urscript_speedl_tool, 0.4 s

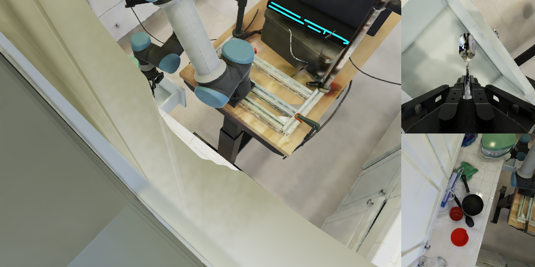R -225 1094 753, 0 100 0, 99 0 15, 9. Camera 1027, 0 91 42, 100 0 0

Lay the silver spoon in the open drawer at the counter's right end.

speedl(in_tool([0.000, -0.001, 0.158, 0.00, 0.00, 0.00]), a=5)
rq_move(255)
